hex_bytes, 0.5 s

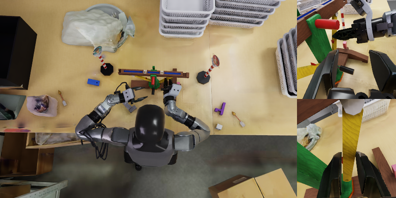R 104 1188 365, -4 24 97, 90 43 -7, 17. L -21 1136 282, 95 18 27, 25 11 -96, 42. Camera 1340, 0 98 22, 100 0 0

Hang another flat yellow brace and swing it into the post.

8007C78018337F98B4FFF8008008008008008007AF
